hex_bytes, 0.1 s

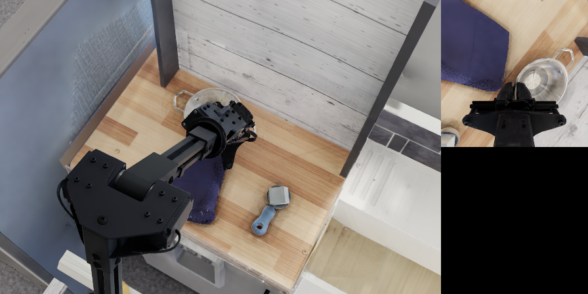R -1 787 389, -7 95 32, -18 -33 93, 5. Camera 819, 0 90 43, 100 0 0

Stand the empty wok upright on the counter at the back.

7F87FA814800800800FFF
